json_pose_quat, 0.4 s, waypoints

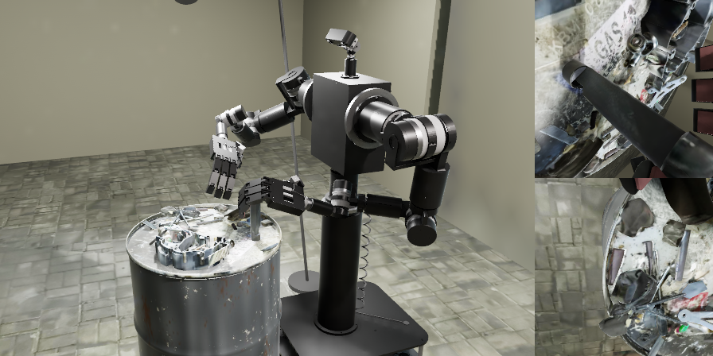R 449 -234 139, -45 44 -78, 85 47 -23, 117, tips -38 84 167, 68 210 227, 67 239 202, 64 257 170. L 401 77 168, 34 -89 29, -92 -27 27, 74, tips -25 -98 157, -12 -175 184, -17 -196 157, -16 -214 128. Camera 947 1677 872, -32 -88 -34, -94 34 0
{"right": {"position": [0.449, -0.234, 0.139], "rotation": [0.326, -0.510, -0.793, -0.065], "gripper": 0.117, "thumb": [-0.038, 0.084, 0.167], "index": [0.068, 0.210, 0.227], "middle": [0.067, 0.239, 0.202], "ring": [0.064, 0.257, 0.170]}, "left": {"position": [0.401, 0.077, 0.168], "rotation": [0.544, 0.534, -0.264, 0.590], "gripper": 0.074, "thumb": [-0.025, -0.098, 0.157], "index": [-0.012, -0.175, 0.184], "middle": [-0.017, -0.196, 0.157], "ring": [-0.016, -0.214, 0.128]}}

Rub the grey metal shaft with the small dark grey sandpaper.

{"right": {"position": [0.449, -0.227, 0.140], "rotation": [0.324, -0.520, -0.788, -0.060], "thumb": [-0.037, 0.084, 0.167], "ring": [0.065, 0.257, 0.170]}, "left": {"position": [0.405, 0.072, 0.168], "rotation": [0.546, 0.534, -0.265, 0.589], "gripper": 0.040, "thumb": [-0.024, -0.098, 0.157], "index": [-0.026, -0.150, 0.164], "middle": [-0.039, -0.158, 0.131], "ring": [-0.037, -0.177, 0.104]}}
